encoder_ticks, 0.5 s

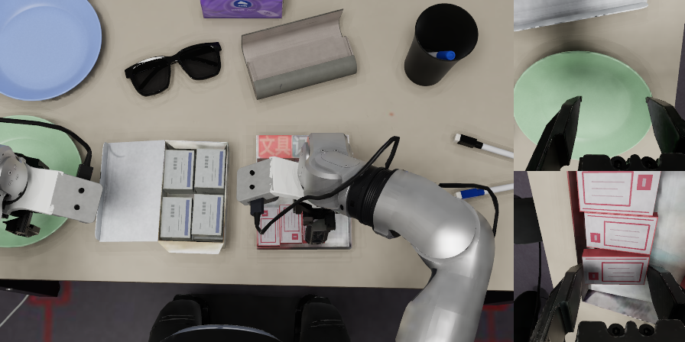R joints -93 -36 98 9 41 50 61, 245 -83 26, -25 -1 -97, 97 4 -25, 53. L joints -97 91 -102 -1 -14 5 -71, 247 272 79, -1 0 -100, -99 17 1, 57. Camera 94 -10 905, 24 1 -97, 3 -100 0
987,1634,3158,2153,2519,2612,2738,53,949,3081,885,2037,1884,2107,1236,57

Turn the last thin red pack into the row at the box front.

987,1641,3158,2162,2521,2609,2746,68,949,3081,885,2037,1884,2107,1236,57
